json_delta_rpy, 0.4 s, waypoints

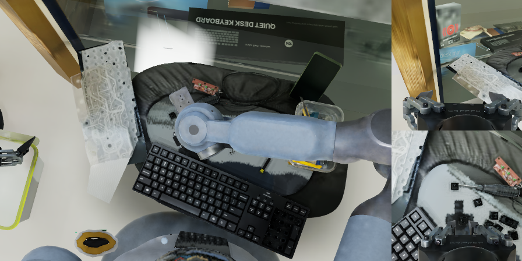R 355 67 33, 12 10 -99, 61 -79 0, 25. L 290 452 156, 75 -30 -59, -37 -93 1, 103. Camera 121 12 1233, 20 3 -98, 17 -99 0

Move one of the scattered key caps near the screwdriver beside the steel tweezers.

{"right": {"position": {"x": 1.8, "y": -3.4, "z": -14.4}, "rotation": {"roll": -0.1, "pitch": 0.0, "yaw": -0.1}, "grip": 0.23}}
